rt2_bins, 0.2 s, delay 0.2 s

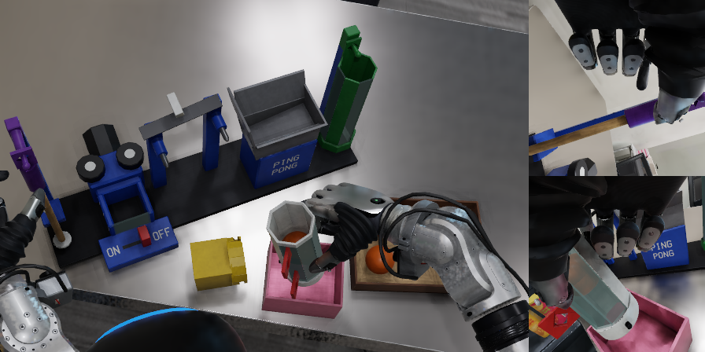R 227 -194 140, -25 73 -63, -97 -22 13, 46, tips 8 -74 140, 8 -138 138, 15 -88 86, 26 -93 78, 38 -100 70. L 371 93 193, 68 -74 -2, 73 68 -3, 37, tips 3 78 132, 4 133 131, 11 95 81, 26 99 78, 41 103 69. Camera 2 12 865, 40 -24 -89, -34 -94 9

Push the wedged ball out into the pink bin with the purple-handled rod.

0 128 128 128 128 128 128 255 128 128 128 128 128 128 128 128 128 128 128 128 128 128 128 130 127 128 128 128 128 155 128 128 128 128 128 128 128 128 128 128 128 128 128 128 128
